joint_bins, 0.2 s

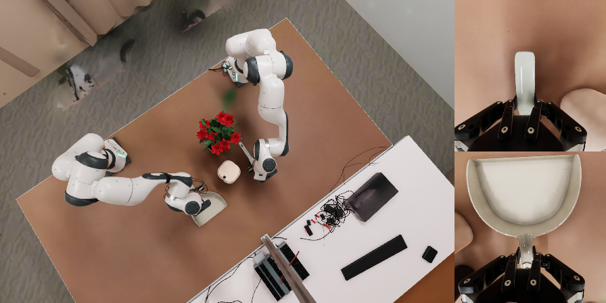R joints 14 29 18 -113 -2 129 32, 462 -205 66, -21 0 -98, 2 -100 -1, 33. L joints -20 39 -11 -100 5 132 -32, 550 204 41, -12 -1 -99, 1 -100 1, 39. Camera 542 -7 1472, -11 8 -99, 58 81 0

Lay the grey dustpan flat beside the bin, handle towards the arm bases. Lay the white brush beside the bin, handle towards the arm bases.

129 129 127 129 128 126 130 150 127 129 129 130 129 126 125 165
